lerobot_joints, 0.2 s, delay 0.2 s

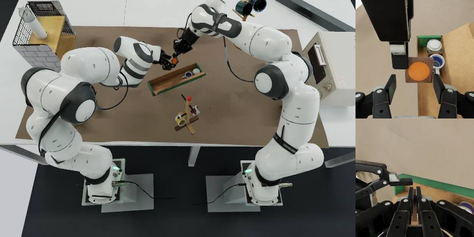R joints 7 35 25 -81 28 115 -8, 577 43 148, -27 59 -76, 32 -69 -65, 7. L joints -12 5 -23 -128 -73 157 98, 547 62 131, 30 -64 -71, -90 -43 0, 58. Camera -203 21 1079, 40 0 -92, 1 -100 0
{"right_j1.pos": 6.9, "right_j2.pos": 35.2, "right_j3.pos": 24.8, "right_j4.pos": -81.2, "right_j5.pos": 27.9, "right_j6.pos": 114.7, "right_j7.pos": -8.1, "right_grip.pos": 8, "left_j1.pos": -12.1, "left_j2.pos": 5.3, "left_j3.pos": -22.8, "left_j4.pos": -127.6, "left_j5.pos": -73.2, "left_j6.pos": 157.2, "left_j7.pos": 98.4, "left_grip.pos": 67}

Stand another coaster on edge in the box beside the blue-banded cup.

{"right_j1.pos": 6.2, "right_j2.pos": 35.3, "right_j3.pos": 24.8, "right_j4.pos": -79.7, "right_j5.pos": 28.0, "right_j6.pos": 112.7, "right_j7.pos": -8.2, "right_grip.pos": 0, "left_j1.pos": -8.8, "left_j2.pos": -2.7, "left_j3.pos": -20.5, "left_j4.pos": -131.2, "left_j5.pos": -66.1, "left_j6.pos": 145.3, "left_j7.pos": 84.6, "left_grip.pos": 66}
